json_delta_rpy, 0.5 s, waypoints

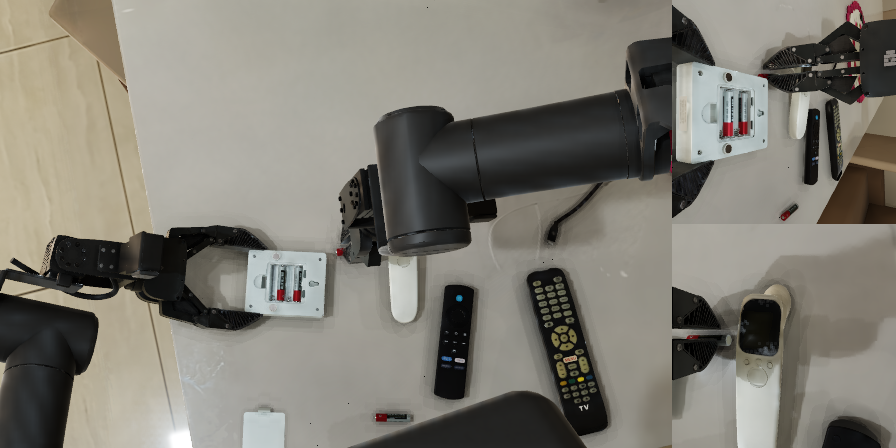R 350 -26 15, 2 18 -98, -99 11 0, 9. L 334 97 14, -26 -87 -42, -96 28 0, 82. Camera 157 44 1074, 21 -5 -98, -23 -97 0

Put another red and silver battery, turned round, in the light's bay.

{"right": {"position": {"x": -3.4, "y": 21.8, "z": 46.1}, "rotation": {"roll": -2.0, "pitch": 1.7, "yaw": -21.2}, "grip": 0.00}, "left": {"position": {"x": 0.2, "y": 0.0, "z": 0.1}, "rotation": {"roll": 0.0, "pitch": 0.0, "yaw": -0.1}, "grip": 0.38}}
